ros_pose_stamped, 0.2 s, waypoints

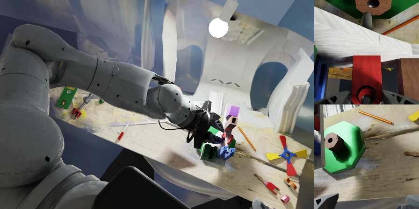R 228 -221 206, 47 40 -79, 16 -92 -36, 56. L 346 -31 158, 25 -74 -62, 94 34 -2, 24. Camera 78 26 972, 27 19 -94, 59 -81 0
right_pose: {position: {x: 0.2281, y: -0.2211, z: 0.2059}, orientation: {x: -0.946, y: -0.033, z: -0.254, w: 0.200}}
right_gripper: {position: 0.0559}
left_pose: {position: {x: 0.3462, y: -0.0310, z: 0.1579}, orientation: {x: 0.512, y: 0.739, z: -0.260, w: 0.352}}
left_gripper: {position: 0.0239}

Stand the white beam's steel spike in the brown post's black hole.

right_pose: {position: {x: 0.2283, y: -0.2211, z: 0.2061}, orientation: {x: -0.946, y: -0.034, z: -0.254, w: 0.200}}
right_gripper: {position: 0.0549}
left_pose: {position: {x: 0.3531, y: -0.0310, z: 0.1465}, orientation: {x: 0.530, y: 0.728, z: -0.255, w: 0.352}}
left_gripper: {position: 0.0000}
